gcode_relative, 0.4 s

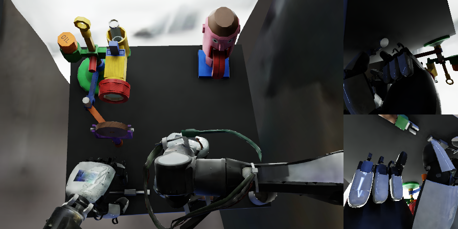R 304 -4 71, -15 63 -76, -80 37 47, 39, tips 42 98 62, 44 35 68, 24 70 -1, 38 69 -17, 50 68 -32. L 295 103 19, -1 -72 -70, 100 -1 0, 27, tips 22 -94 76, 22 -39 77, 20 -72 15, 37 -71 4, 53 -69 -8. Camera 150 -3 854, 37 -2 -93, -3 -100 0

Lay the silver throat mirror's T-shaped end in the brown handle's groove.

T1 G91 G1 X0.0 Y0.0 Z0.0 A0.0 B0.0 C0.0 S45.2
T2 G91 G1 X-0.5 Y-6.7 Z-7.4 A0.0 B0.0 C0.0 S24.5
